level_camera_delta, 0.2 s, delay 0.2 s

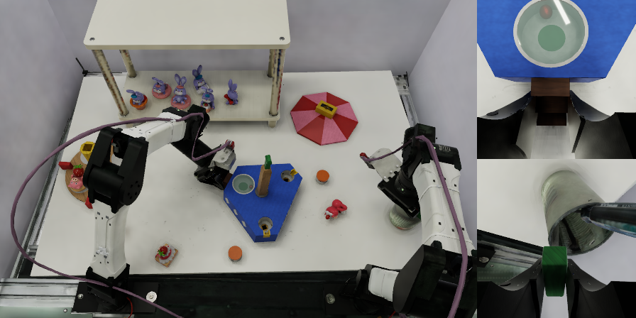R 413 807 358, 21 97 12, 76 -24 61, 20. L -46 905 488, 72 59 -35, -43 -2 -90, 32. Camera 942, -1 85 53, 100 1 0

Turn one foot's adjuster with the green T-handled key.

R496408498501499500486 L500500500500500500488
